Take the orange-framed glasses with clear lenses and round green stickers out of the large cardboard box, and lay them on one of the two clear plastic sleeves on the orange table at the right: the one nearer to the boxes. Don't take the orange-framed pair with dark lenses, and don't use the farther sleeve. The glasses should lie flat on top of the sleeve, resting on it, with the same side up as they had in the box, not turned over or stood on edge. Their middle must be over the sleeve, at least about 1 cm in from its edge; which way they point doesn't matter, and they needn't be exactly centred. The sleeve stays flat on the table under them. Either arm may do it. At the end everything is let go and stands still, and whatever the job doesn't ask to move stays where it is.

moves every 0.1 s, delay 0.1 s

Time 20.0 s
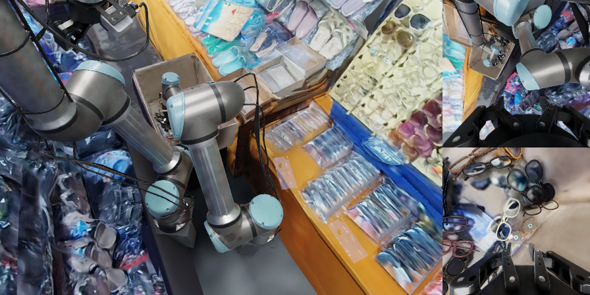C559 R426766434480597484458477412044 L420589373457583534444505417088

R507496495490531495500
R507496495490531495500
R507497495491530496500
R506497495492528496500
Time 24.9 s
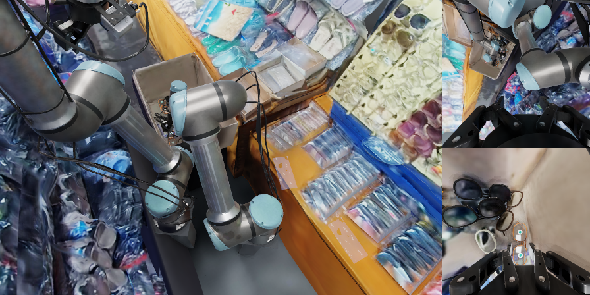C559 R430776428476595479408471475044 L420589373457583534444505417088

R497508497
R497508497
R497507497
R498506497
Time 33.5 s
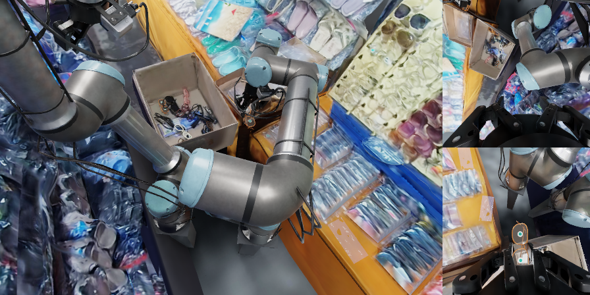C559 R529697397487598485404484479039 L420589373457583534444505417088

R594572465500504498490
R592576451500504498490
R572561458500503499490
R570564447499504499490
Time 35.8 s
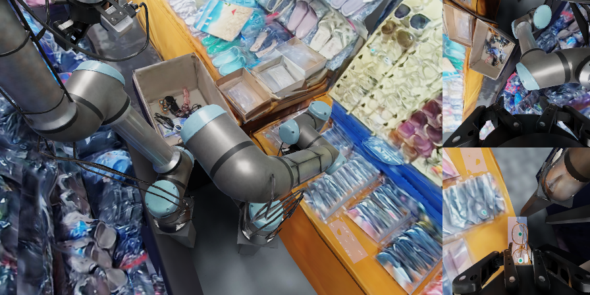C559 R572740367488598485402486487039 L420589373457583534444505417088

R500519502
R500518502
R500516502
R500515501
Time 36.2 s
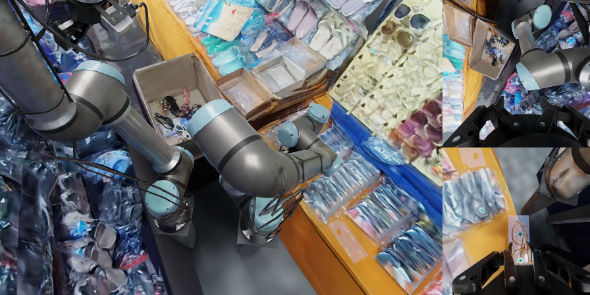C559 R572744368488598485402486487039 L420589373457583534444505417088

R500514501
R500512501
R500511501
R500510501
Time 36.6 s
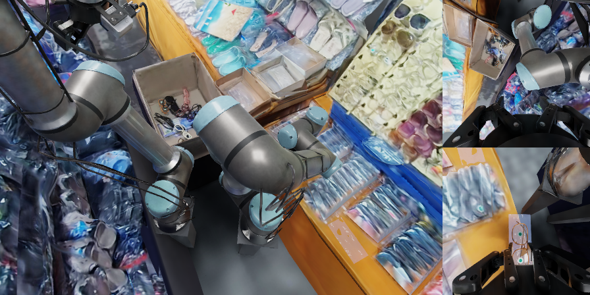C559 R572747368488598485402486487039 L420589373457583534444505417088

R499509501
R499508501
R499508501
R499507501
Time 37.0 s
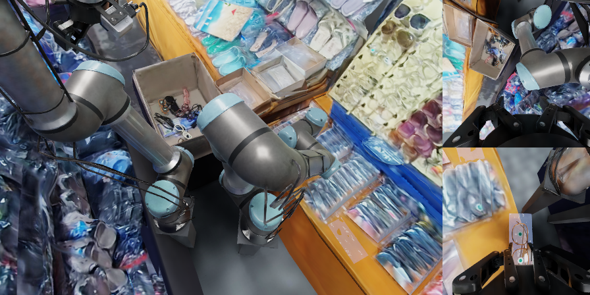C559 R572749368488598485402486487039 L420589373457583534444505417088

R499507501
R499506500
R499506500
R499505500
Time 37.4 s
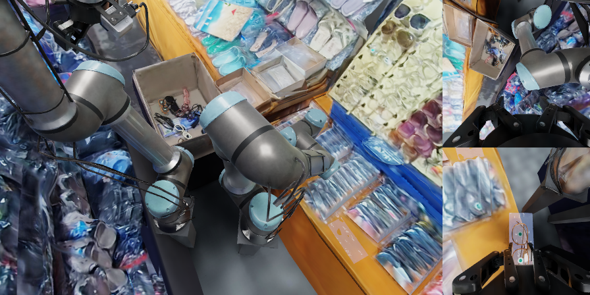C559 R572751368488598485402486487039 L420589373457583534444505417088

R499505500
R499505500
R499505500
R499505500
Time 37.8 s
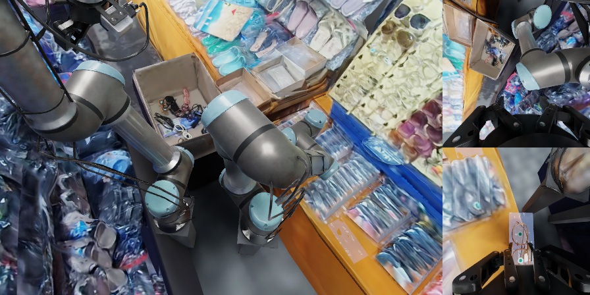C559 R572752368488598485402486487039 L420589373457583534444505417088

R499505500
R499504500
R499504500
R499504500
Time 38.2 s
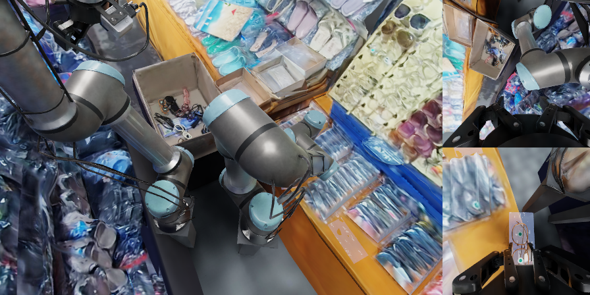C559 R572753368488598485402486487039 L420589373457583534444505417088

R499503500
R499502501
hold
hold
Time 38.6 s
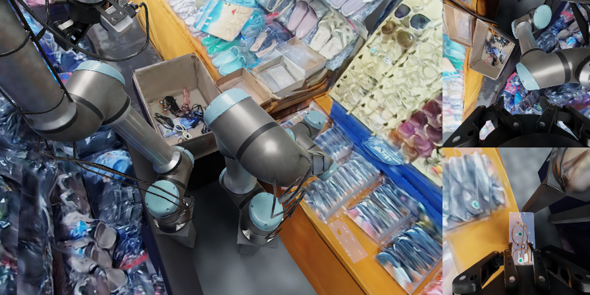C559 R572753368488598485402486487039 L420589373457583534444505417088

R499502501500500500521
R500502500500500500521
R500502500500500500521
R500501500500500500521
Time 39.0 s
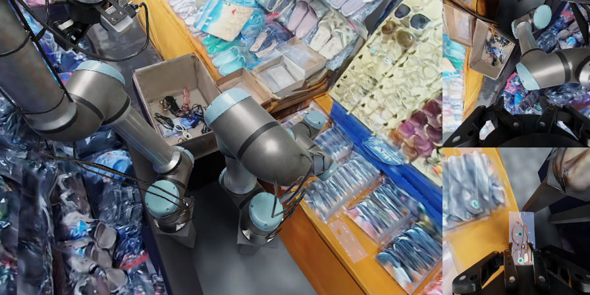C559 R572754368488598485402486487039 L420589373457583534444505417088

R500500500500500500521
R500498500500500500507
R500494500
R500491500
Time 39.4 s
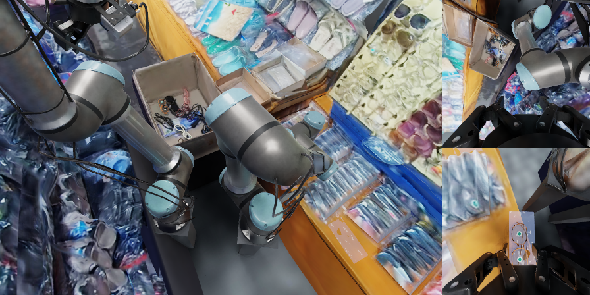C559 R572754368488598485402486487060 L420589373457583534444505417088

R501480502
R502471502
R503456504
R504444504
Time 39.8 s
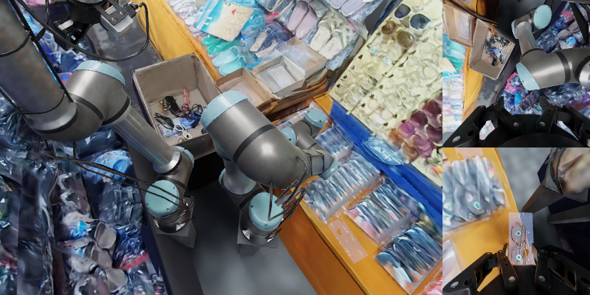C559 R572750368488598485402486487060 L420589373457583534444505417088

R504435505
R504429505
R504435505
R503443504
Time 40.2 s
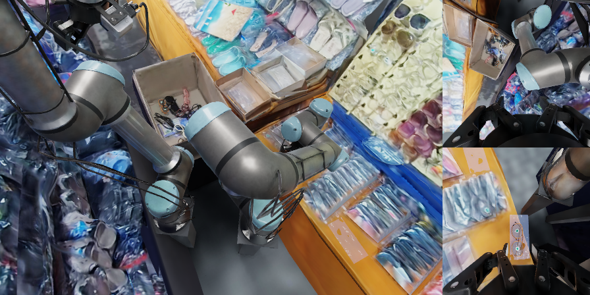C559 R573736370488598485402486487060 L420589373457583534444505417088

R502460503
R501474502
R500485501
R500492500
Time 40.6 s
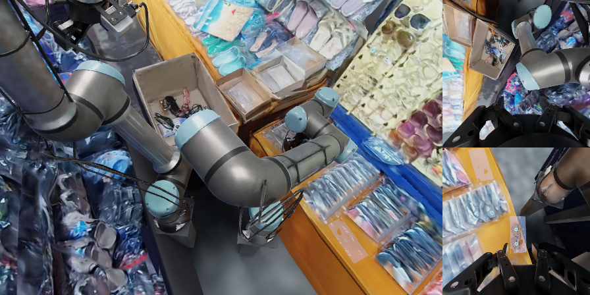C559 R574725370488598485402486487060 L420589373457583534444505417088

R500496500
R500498500
hold
hold
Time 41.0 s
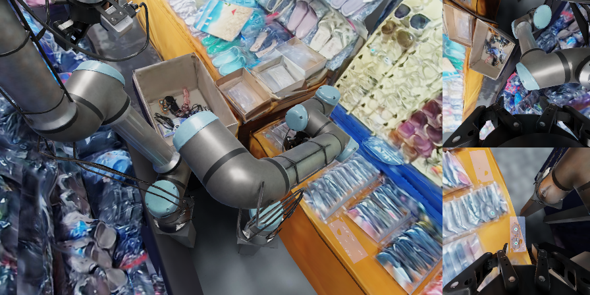C559 R574724371488598485402486487060 L420589373457583534444505417088

hold
hold
hold
hold
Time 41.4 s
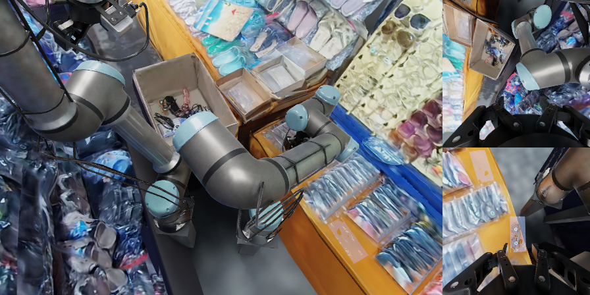C559 R574724371488598485402486487060 L420589373457583534444505417088

hold
hold
hold
hold
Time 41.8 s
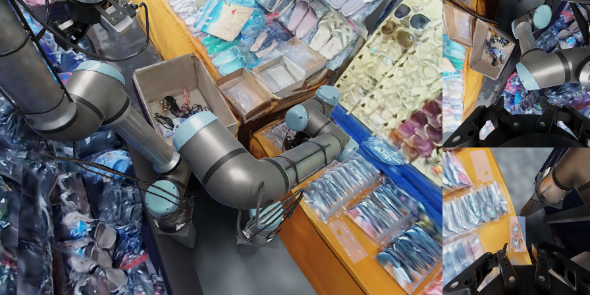C559 R574724371488598485402486487060 L420589373457583534444505417088

hold
hold
hold
hold
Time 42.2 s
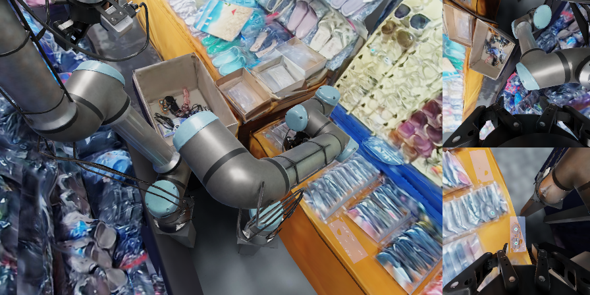C559 R574724371488598485402486487060 L420589373457583534444505417088

done
